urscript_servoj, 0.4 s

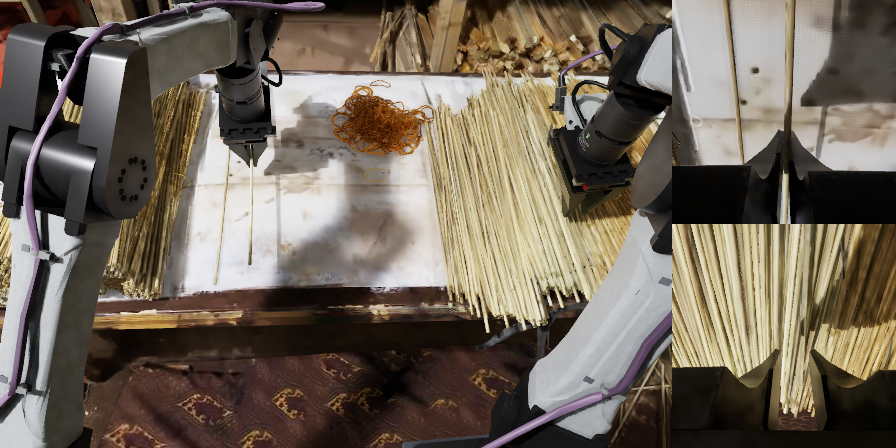R joints -29 109 83 -51 0 -28, 324 -426 76, 20 -11 -97, -2 -99 10, 23. L joints -22 136 117 -54 -7 -22, 472 48 48, 33 -1 -94, 2 -100 2, 3. Camera -75 -4 571, 61 -11 -79, -10 -99 6
servoj([-0.5019, 1.9010, 1.4464, -0.8831, -0.0033, -0.4896]) # right
rq_move(187) # right
servoj([-0.3766, 2.3654, 2.0501, -0.9338, -0.1136, -0.3814]) # left
rq_move(246) # left

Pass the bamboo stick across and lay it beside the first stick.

servoj([-0.5128, 1.9110, 1.4753, -0.8860, -0.0126, -0.4985]) # right
rq_move(184) # right
servoj([-0.3765, 2.3900, 2.0594, -0.9282, -0.1222, -0.3359]) # left
rq_move(255) # left
